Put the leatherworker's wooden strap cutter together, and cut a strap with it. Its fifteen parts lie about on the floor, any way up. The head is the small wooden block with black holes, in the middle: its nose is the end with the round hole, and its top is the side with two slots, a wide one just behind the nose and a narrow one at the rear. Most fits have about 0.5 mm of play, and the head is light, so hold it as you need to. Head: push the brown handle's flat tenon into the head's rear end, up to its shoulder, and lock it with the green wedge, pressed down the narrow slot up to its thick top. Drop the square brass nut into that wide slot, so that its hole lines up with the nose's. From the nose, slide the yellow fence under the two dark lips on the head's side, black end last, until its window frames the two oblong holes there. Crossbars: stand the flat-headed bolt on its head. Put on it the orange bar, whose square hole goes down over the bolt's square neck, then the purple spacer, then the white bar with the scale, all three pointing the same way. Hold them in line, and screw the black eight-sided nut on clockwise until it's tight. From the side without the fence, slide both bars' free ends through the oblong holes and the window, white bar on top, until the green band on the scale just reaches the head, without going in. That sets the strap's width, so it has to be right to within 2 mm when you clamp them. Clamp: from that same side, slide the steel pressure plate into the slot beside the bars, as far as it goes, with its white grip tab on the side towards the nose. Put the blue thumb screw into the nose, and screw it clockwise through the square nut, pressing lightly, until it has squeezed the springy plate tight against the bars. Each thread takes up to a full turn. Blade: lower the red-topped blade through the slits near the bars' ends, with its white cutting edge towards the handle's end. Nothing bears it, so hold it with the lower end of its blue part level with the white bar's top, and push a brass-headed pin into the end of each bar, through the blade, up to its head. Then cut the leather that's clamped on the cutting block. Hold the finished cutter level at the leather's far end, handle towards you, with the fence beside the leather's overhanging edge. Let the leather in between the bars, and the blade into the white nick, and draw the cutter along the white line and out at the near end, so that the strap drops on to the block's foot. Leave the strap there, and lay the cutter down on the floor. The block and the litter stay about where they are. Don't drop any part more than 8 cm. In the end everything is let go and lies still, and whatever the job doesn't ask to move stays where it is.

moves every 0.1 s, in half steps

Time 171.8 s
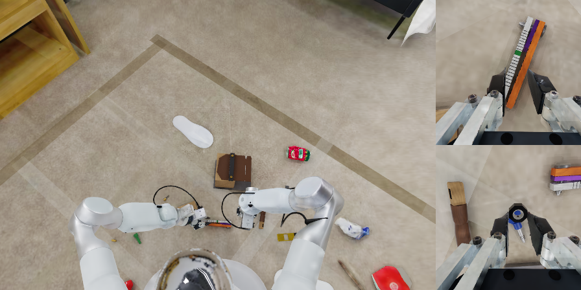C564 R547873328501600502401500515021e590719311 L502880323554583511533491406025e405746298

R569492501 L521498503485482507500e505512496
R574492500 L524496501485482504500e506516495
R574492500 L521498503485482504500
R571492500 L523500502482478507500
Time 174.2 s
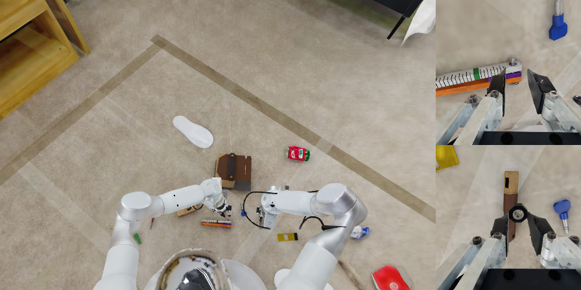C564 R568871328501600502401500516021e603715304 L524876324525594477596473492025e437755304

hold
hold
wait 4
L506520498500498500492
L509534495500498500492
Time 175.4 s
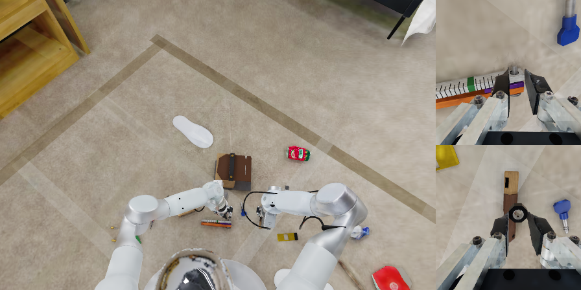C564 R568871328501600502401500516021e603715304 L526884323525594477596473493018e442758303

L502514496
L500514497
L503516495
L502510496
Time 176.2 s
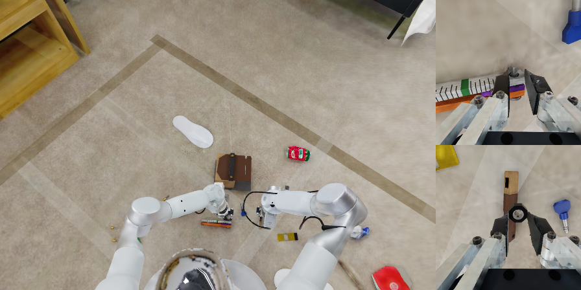C564 R568871328501600502401500516021e603715304 L527886321525594477596473493018e443760302

L495502491e497492505
L498502494e500492506
hold
hold
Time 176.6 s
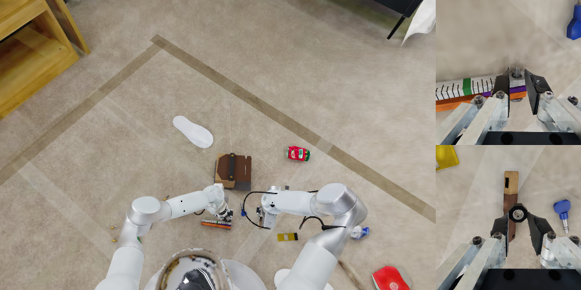C564 R568871328501600502401500516021e603715304 L527887320524594477596474493018e443759302

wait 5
L500500500500500500495
L500500500500500500495
L500500500500500500495
L500500500500500500495
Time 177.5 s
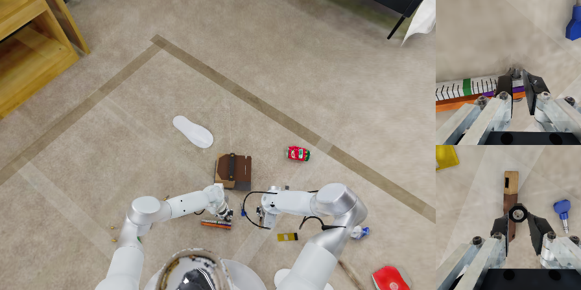C564 R568871328501600502401500516021e603715304 L527887320524594477596474493013e443759302

L500500500500500500495
L500500500500500500495
L500500500500500500495
L500500500500500500495
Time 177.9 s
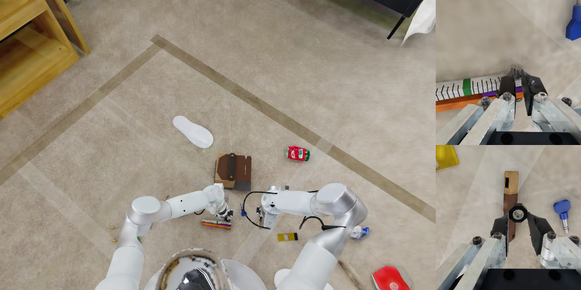C564 R568871328501600502401500516021e603715304 L527887320524594477596474493009e443759302

L500500500500500500495
L500500500500500500509
L501494504507504499500
L501486510513510500500
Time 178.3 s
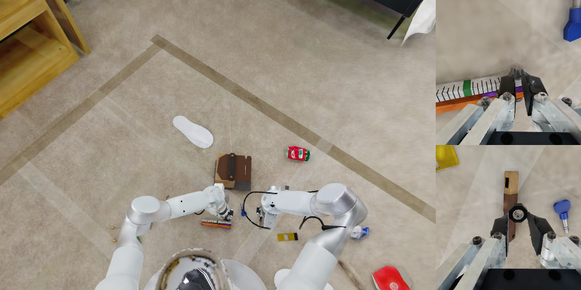C564 R568871328501600502401500516021e603715304 L527886321524595480596474490010e442758302

L501482507516510500500
L501484507517508499500
L500486503516510500500
L500484506517508501500
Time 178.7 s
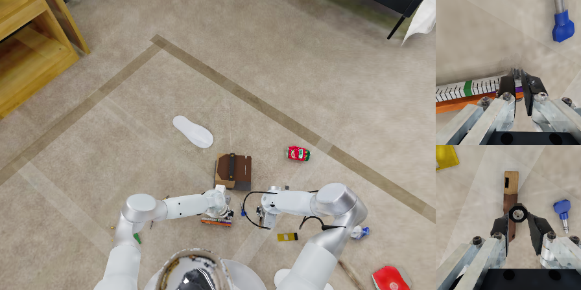C564 R568871328501600502401500516021e603715304 L527884323523597489595475482010e439756304

L501484507520508502500
L498486501518508500500
L499490498517506501500e478512490
L497490500517506504500e480516486
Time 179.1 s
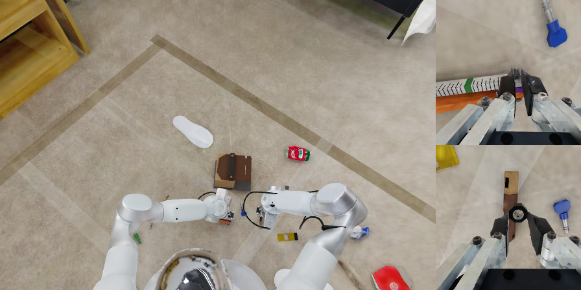C564 R568871328501600502401500516021e603715304 L526881326521598503594480473010e436755304

L505490496515504503500
L506490498517504501500
L499494490518504503500
L494498481518504506500
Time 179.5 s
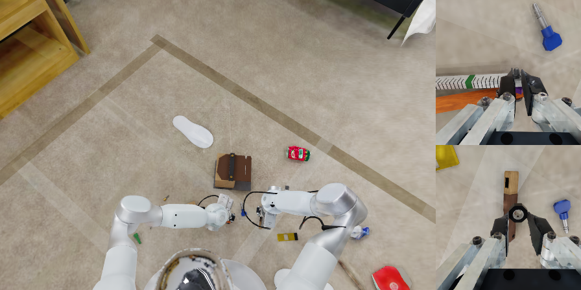C564 R568871328501600502401500516021e603715304 L527880327519597517594487468010e434757302

L496500474518506506500e489528478
L499500474517504504500e489534472
L500500479507500502500
L501498486507500502500
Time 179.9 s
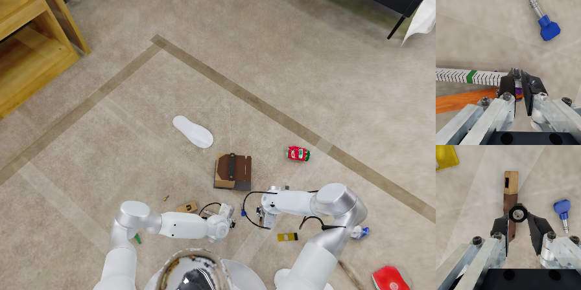C564 R568871328501600502401500516021e603715304 L526879324517595527593494464010e433761299

L498500488514500504500
L500504479511502504500e497526479
L502504475508502504500e496530474
L497502484511500504500
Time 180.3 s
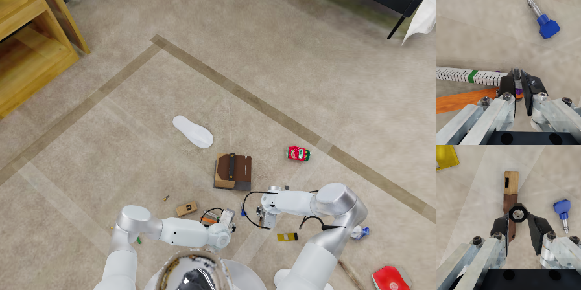C564 R568871328501600502401500516021e603715304 L526880322514592535593500463010e433765296

L497504487510500502500
L500504487
L500502494e499510490
Le498510491
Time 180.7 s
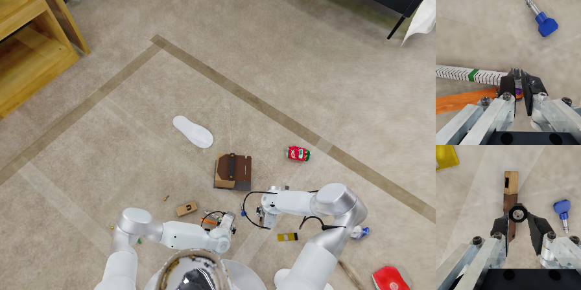C564 R568871328501600502401500516021e603715304 L526880321514591538593501463010e433767295

L497502497
L494502500
hold
hold
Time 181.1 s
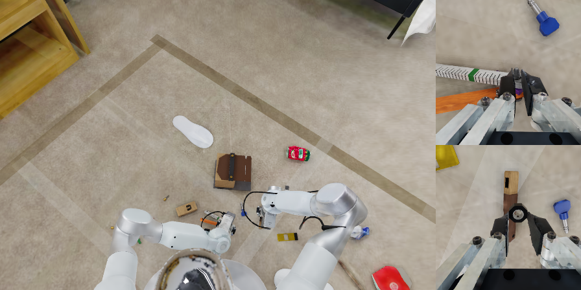C564 R568871328501600502401500516021e603715304 L526880321514591538593502463010e433767294

hold
hold
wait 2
L501504502498504494500
L500506503494508487500
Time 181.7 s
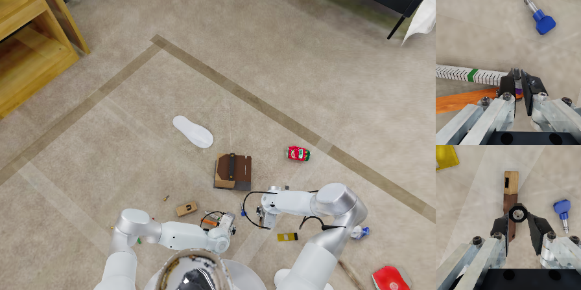C564 R568871328501600502401500516021e603715304 L527881320518592536592498461010e431767294

L492508506494510484500
L492508509494510484500e453496488
L494508505493510482500e456498485
L494508505493508482500
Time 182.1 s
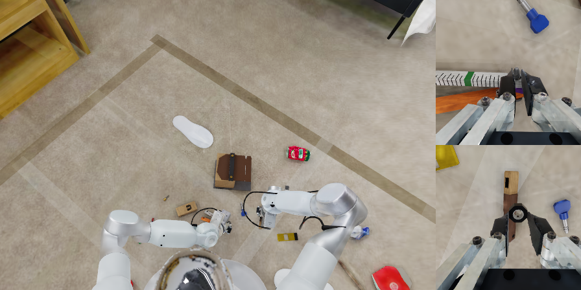C564 R568871328501600502401500516021e603715304 L527882320532590529587483454010e423766292

L492506509501512489500
L495502510508516491500
L495498507512516492500
L492500506512516495500
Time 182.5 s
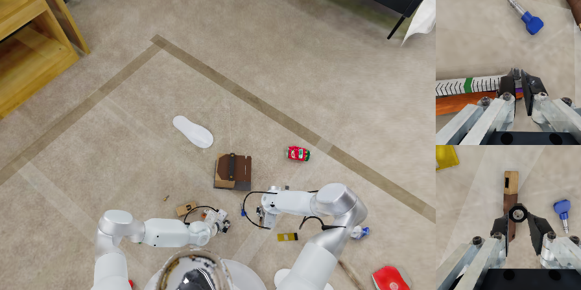C564 R568871328501600502401500516021e603715304 L526882322542586530580480444010e418764292

L498498504513516494500
L498498507513516494500e485500492
L494500502512516492500e482502489
L495500504512514492500
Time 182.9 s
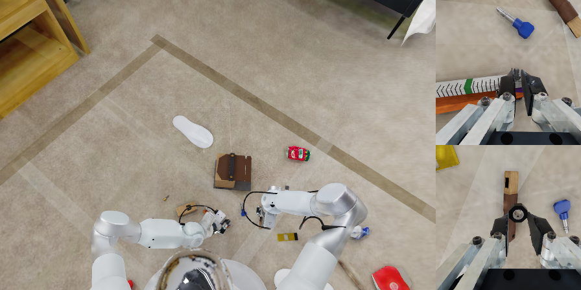C564 R568871328501600502401500516021e603715304 L527881323551580532572482433010e415763291

L495500504513514491500
L497500503513514491500
L493504504512514492500
L496502501511514491500
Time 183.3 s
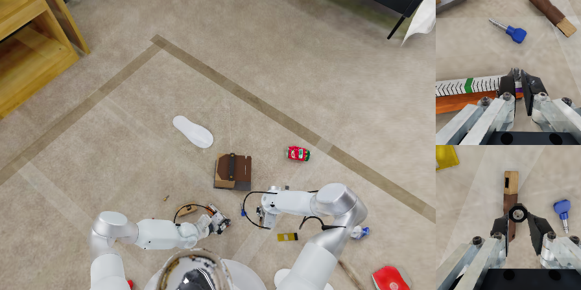C564 R568871328501600502401500516021e603715304 L527880323559574534564484425010e414763290

L493502504512514490500
L493504504512512490500
L491506502512512490500
L494504502514514488500
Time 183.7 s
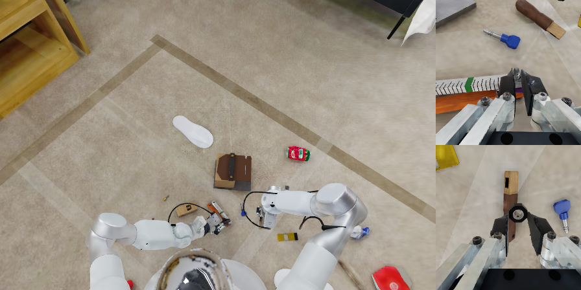C564 R568871328501600502401500516021e603715304 L528880324570564533553486416010e413764289

L493504504512512490500
L494504505511510488500
L497502503512510487500
L495506504512510487500
